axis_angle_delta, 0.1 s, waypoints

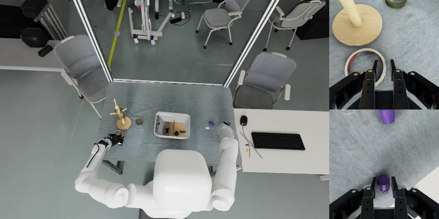R 475 -485 24, 19 -37 -91, 75 -55 37, 32. L 422 348 24, 55 -34 -76, -53 -85 0, 26. Camera -19 35 1291, 48 -2 -88, 0 -100 2

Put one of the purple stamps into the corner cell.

right position: 0.0 0.1 -0.4; rotation: 0.60 0.30 0.75 0.5; gripper: 1.0
left position: 0.2 -0.3 -0.5; rotation: -0.90 -0.08 -0.43 0.7; gripper: 0.0
